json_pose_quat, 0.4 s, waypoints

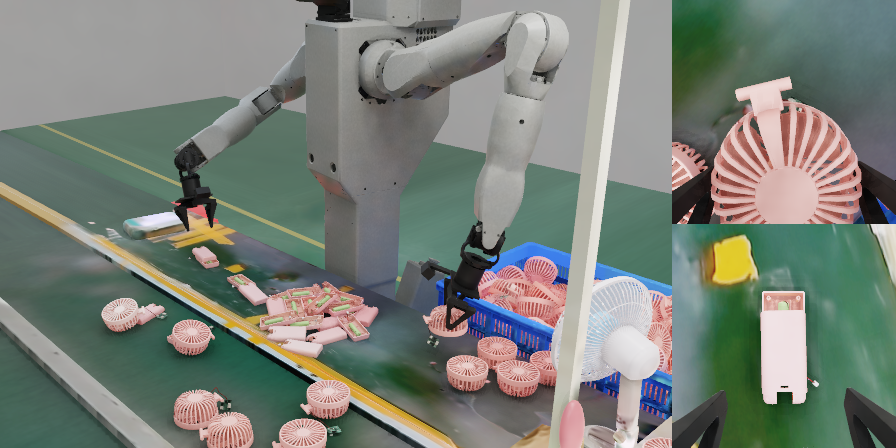R 401 -295 106, 3 45 -89, 100 -4 1, 73. L 141 576 103, 27 -21 -94, -62 -79 0, 84. Base. Head 21 62. Camera 1185 1748 895, -50 -80 -34, -85 53 0
{"right": {"position": [0.401, -0.295, 0.106], "rotation": [0.157, -0.700, -0.674, -0.174], "gripper": 0.073}, "left": {"position": [0.141, 0.576, 0.103], "rotation": [0.055, 0.930, -0.322, 0.166], "gripper": 0.084}, "base": [0.000, 0.000, 0.000], "head": [0.361, 1.084]}

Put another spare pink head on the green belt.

{"right": {"position": [0.401, -0.296, 0.106], "rotation": [0.153, -0.701, -0.675, -0.172], "gripper": 0.072}, "left": {"position": [0.170, 0.566, 0.103], "rotation": [0.054, 0.931, -0.321, 0.166], "gripper": 0.043}}
